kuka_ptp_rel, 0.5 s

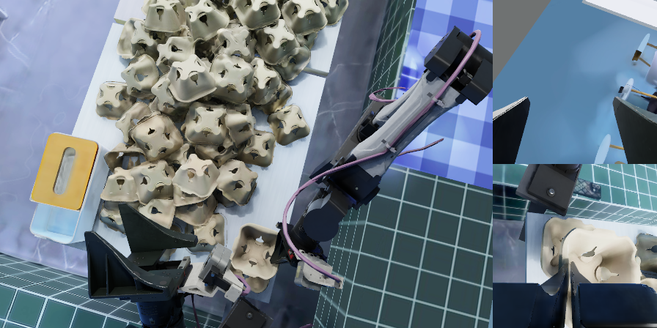R joints 85 77 37 12 -8 -31, 33 81 132, -5 89 -45, 88 25 41, 2. L joints -26 44 37 32 18 71, 268 157 432, 64 -65 40, 15 -41 -90, 86. Camera 125 58 919, 10 -14 -99, -82 -58 0

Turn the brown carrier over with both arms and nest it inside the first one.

R: PTP_REL {A1 0.06, A2 0.06, A3 0.14, A4 -0.22, A5 0.13, A6 0.02}
R: GRIP(0.0)
L: PTP_REL {A1 0.15, A2 0.01, A3 -0.20, A4 0.43, A5 0.15, A6 0.04}
L: GRIP(86.5)
